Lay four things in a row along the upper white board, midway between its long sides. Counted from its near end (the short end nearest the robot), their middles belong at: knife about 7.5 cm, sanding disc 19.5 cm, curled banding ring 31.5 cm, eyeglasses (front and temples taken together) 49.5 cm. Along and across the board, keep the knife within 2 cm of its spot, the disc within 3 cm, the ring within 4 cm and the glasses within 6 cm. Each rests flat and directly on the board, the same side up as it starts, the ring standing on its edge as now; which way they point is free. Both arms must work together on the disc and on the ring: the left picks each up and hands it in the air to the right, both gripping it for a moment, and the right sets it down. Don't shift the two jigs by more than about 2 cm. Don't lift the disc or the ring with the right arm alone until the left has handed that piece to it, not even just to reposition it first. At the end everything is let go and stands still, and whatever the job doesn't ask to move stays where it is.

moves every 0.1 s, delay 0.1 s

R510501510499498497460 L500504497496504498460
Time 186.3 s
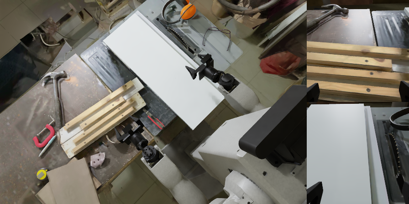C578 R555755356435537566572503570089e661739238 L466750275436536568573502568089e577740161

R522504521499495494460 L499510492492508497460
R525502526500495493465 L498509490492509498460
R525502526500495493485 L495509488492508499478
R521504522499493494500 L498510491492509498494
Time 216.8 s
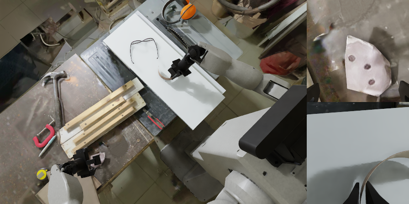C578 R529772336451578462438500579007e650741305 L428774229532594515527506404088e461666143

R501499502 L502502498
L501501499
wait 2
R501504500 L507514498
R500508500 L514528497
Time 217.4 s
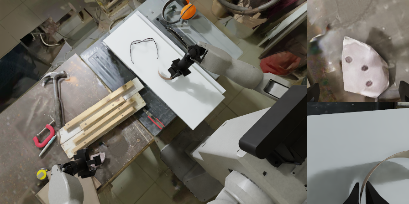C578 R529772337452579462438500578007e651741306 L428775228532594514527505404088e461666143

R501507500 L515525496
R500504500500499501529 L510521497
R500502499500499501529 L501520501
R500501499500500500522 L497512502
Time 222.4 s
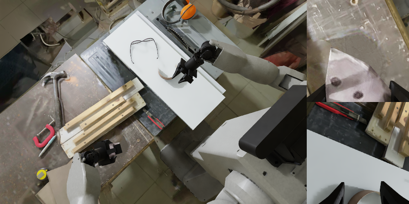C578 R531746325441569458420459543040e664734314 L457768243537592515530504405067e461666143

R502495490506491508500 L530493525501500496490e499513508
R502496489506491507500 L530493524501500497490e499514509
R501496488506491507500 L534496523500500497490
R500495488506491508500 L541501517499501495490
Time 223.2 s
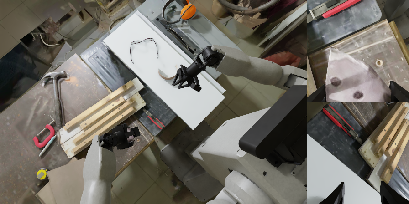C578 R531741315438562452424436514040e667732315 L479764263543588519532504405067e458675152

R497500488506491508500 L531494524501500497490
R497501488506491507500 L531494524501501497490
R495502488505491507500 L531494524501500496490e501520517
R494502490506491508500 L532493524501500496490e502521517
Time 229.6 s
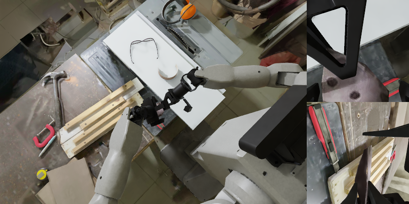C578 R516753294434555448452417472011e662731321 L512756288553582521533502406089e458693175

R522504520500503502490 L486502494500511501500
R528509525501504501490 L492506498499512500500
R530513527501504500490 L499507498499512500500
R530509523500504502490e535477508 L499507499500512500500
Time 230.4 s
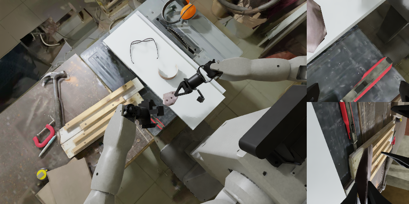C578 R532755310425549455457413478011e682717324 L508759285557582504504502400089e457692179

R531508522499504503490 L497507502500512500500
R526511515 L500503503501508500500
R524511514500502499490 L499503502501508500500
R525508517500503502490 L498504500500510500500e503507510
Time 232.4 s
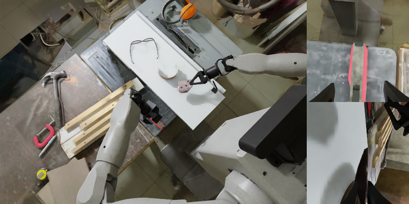C578 R553765327416541464462409484011e698704324 L506773279545580460434499425055e457695202

L497496508
L498497504
L499499502
hold
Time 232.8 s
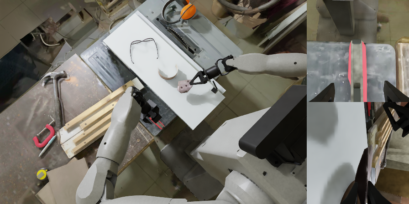C578 R553765327416541464463409484011e698705323 L506773281542581459430500428055e457694204

hold
R500509499 L507507495
R501516499 L513514490
R501517499 L513513490
R500512500 L510516491
R499507501 L504516496
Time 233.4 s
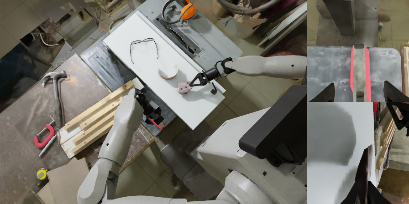C578 R553771326416541464462409484011e697707322 L509776279542581459430501429055e457695203

R499504502 L501514499
R500504501 L502511500
R500504501 L503508500
L502508500
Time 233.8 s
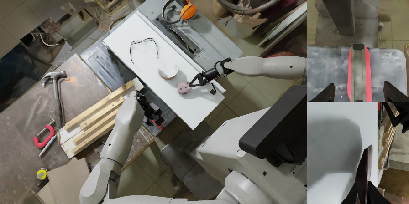C578 R553773327416541464463409484011e696708321 L509781278542581459430500428055e459698203

L501508500
L501508500
L502508499
L501506500
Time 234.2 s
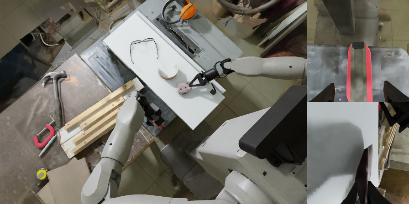C578 R553773327416541464463409484011e696708321 L509784278542581460431500428055e459699204

R500500500500500500514 L501503500500500499460
R500500500500500500513 L501501500500500499460
R500500500500500500511 L501501500500499500460
L501501501500500500471
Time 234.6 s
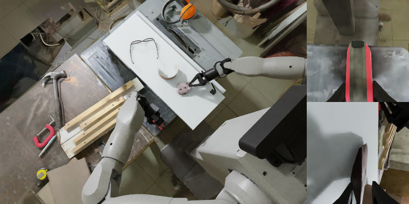C578 R553773327416541464463409484022e696708321 L509785278542581459430500428029e460699204

L501501500500500500471
L501501500500500500471
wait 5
R510498504 L502485500
R519496508 L503470500
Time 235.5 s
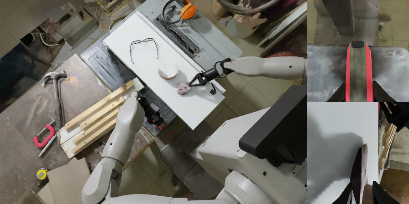C578 R553772327416540464463408484022e697708321 L510785278542581459430500428029e459699204

R523498508 L503467499
R525495515 L500470505501494501490
R525489520 L502473507501488501490
R526487523 L507474505500488500490
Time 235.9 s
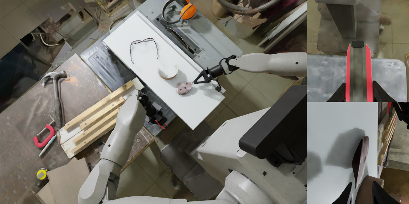C578 R561770331416540464464408483022e701700324 L513775278544581461434500425029e457696202

R522486526 L513480508500488500490
R518485526 L516486513500487500490
R514482528 L519488515501487499490
R509489518 L512492508500493499490
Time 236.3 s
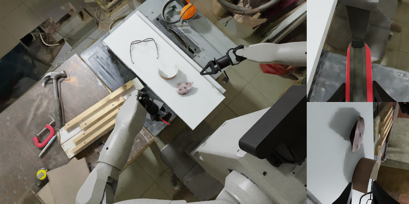C578 R568761343416540464464408483022e704688331 L518767283551581471451500413029e457694200

R510491518 L518494510500492500490
R512486523 L527497515500486500490
R510490518 L524496513501489499490
R506495511 L525497510500490499490
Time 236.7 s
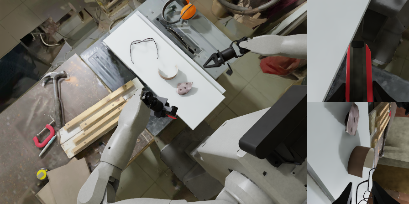C578 R572757351416541464463409483022e705682334 L527766289555581480466500406029e458696201

R502499501 L529497513499485500490
R501502497 L524497510500489499490
R501502497e499495504 L529497507500490498490e510515499
Re499494505 L531498510500485499490e512518497
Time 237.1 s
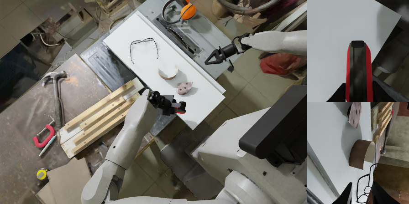C578 R573757351416541464463409483022e705679336 L536765293557581490483499401029e460701202

L525499506500489499490
R497495506 L528499504500491499490
R497496505 L531499508500486500490
R499498502 L526498506500489499490
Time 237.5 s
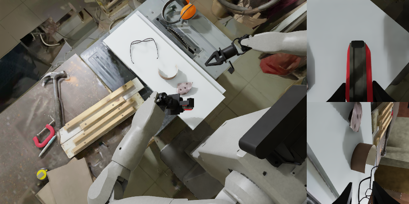C578 R573758351417541463463409483022e704678337 L546766297558582503504500400029e464706201

L529498505500490499490
L532499508500485499490
L526498507500489499490
L530498502499492498490
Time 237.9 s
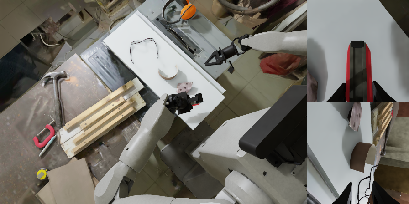C578 R573757351416541463463409483022e704678337 L557766300557581513521500402029e469713201

L526498505499490499490
L525496507501490499490e520521498
L519496503500494498490e515516497
L517500500500495498490
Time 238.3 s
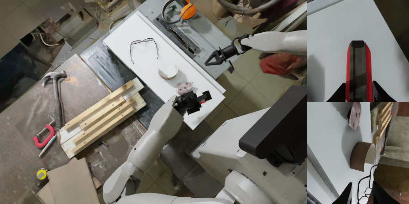C578 R573757351416541464463409483022e704678337 L564766303555581519533500406029e475718201

Re498496504 L513501501500495500490
Re498495504 L512498502500495500490
L511495503500496499490
R498497503 L509496504501496499490
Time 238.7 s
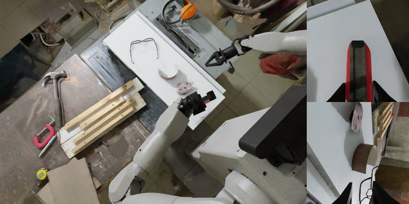C578 R573758351417541463462409484022e704677338 L569767303553581523540500409029e480723200

R499498502 L508498503500497499490
L510498501500497499490
L509498502500497499490
L506497501
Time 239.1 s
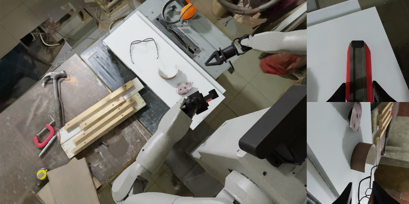C578 R573758351416541464462409484022e704677338 L572767304552581526545500410029e482725200

L503497500
L500497501
L500497501
L500497501
L500498501
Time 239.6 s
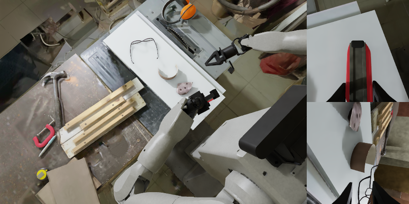C578 R573758351416541464462409484022e704677338 L573767304553581526545500411029e483726200

L501498500
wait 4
L500509501
L500516502
L499519502
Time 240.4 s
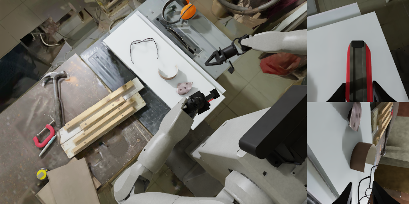C578 R573757351416541464462409484022e704677338 L573768306553581527546500411029e484727200

L500517500
L501513499
L501510500
L500509500
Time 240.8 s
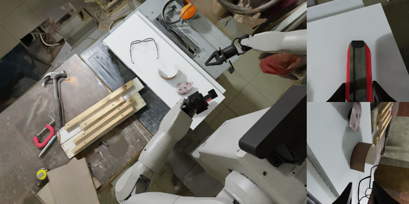C578 R573757351416541464462409484022e704677338 L573773306553581526546499411029e485727200

L500509500
L500510500
L500510500
L500507500
